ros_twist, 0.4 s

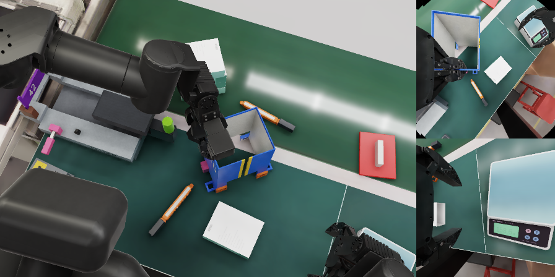R 236 -431 59, 3 26 -97, -99 12 0, 108. L 364 -112 180, -21 -17 -96, -64 77 0, 4. Camera 51 -217 1200, 32 11 -94, 34 -94 0

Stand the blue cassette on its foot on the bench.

right_twist: {linear: {x: 0.004, y: 0.093, z: 0.002}, angular: {x: -0.10, y: 0.02, z: 0.03}}
right_gripper: {position: 0.108}
left_twist: {linear: {x: 0.001, y: -0.002, z: 0.003}, angular: {x: -0.01, y: -0.01, z: 0.00}}
left_gripper: {position: 0.029}
